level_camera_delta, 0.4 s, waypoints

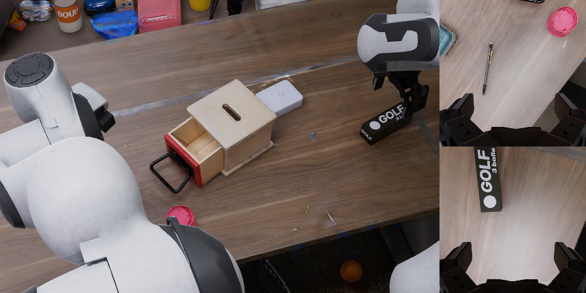R 363 1012 885, 0 100 0, 51 0 -86, 85. L -254 958 655, 3 99 13, 77 6 -63, 85. Camera 1212, 0 80 60, 100 0 0

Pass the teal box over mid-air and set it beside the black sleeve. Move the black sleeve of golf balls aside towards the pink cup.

R527560564500492501500 L460539560511454493500
